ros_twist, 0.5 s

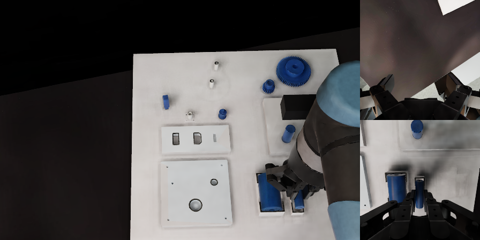R 385 -227 52, 0 0 -100, -29 -96 0, 13. L 323 246 308, -1 -2 -100, -66 -75 2, 85. Camera 186 35 789, 45 -15 -88, -32 -95 0

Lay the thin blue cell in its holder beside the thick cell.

right_twist: {linear: {x: 0.000, y: 0.000, z: -0.006}, angular: {x: 0.00, y: 0.00, z: 0.00}}
right_gripper: {position: 0.000}
left_twist: {linear: {x: 0.000, y: 0.000, z: 0.000}, angular: {x: 0.00, y: 0.00, z: 0.00}}
left_gripper: {position: 0.085}
